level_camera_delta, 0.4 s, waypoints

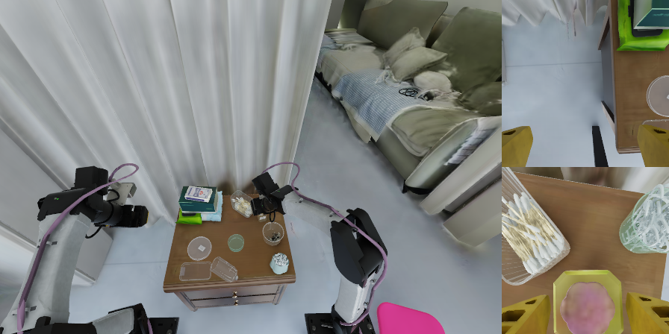R 62 723 484, -13 87 48, 96 0 27, 53. L -372 585 343, -1 91 41, 100 0 2, 73. Camera 822, 1 71 70, 100 -2 0

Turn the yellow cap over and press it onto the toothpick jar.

R500510500500500500487 L500500500500500500501
